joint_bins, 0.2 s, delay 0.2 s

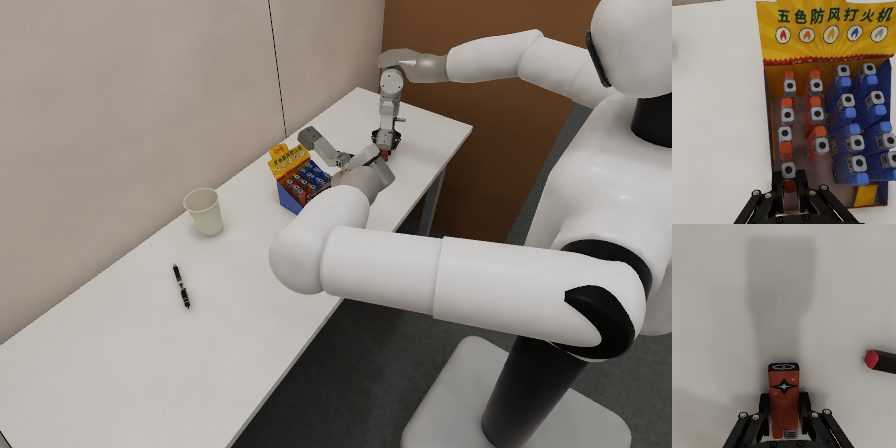R joints 91 20 -130 -28 22 -25 64, 576 -316 16, 4 -6 -100, 85 53 0, 24. L joints -87 21 106 -88 -126 0 61, 559 40 82, 67 -1 -74, -2 -100 0, 12. Camera 64 535 750, 44 -51 -74, -77 -64 -1

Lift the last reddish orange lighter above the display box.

149 147 131 76 105 145 116 0 128 128 128 128 128 128 128 94
